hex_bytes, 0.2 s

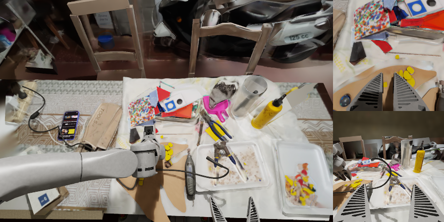R 186 645 25, 1 35 94, 100 3 -2, 119. L -83 767 243, -1 93 37, 100 -1 5, 27. Camera 813, -3 87 49, 100 4 0

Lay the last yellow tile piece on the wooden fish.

80080080080080080003093389086780280A7FDC15
